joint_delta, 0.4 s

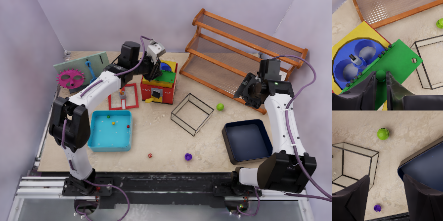R joints -7 77 74 -53 -2 25, 317 -320 215, 54 -3 -84, -44 -86 -26, 52. L joints -25 107 88 -11 27 14, 451 18 216, 50 -74 -45, -82 -57 2, 15. Camera -155 3 963, 48 -2 -88, 0 -100 2

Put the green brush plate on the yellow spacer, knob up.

R492511506520498505501 L508500486536498498485
